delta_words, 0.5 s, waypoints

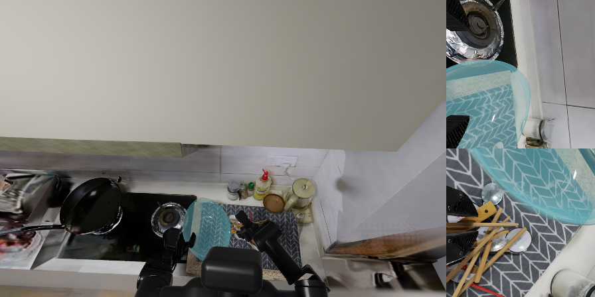R 126 1332 508, -28 88 38, 75 -5 66, 19. L -185 1208 462, 14 57 81, 98 3 -19, 105. Camera 1390, 1 76 65, 100 -2 0

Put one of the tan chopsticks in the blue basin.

R left 2 down 6 away 4 tipaway 0 close 19
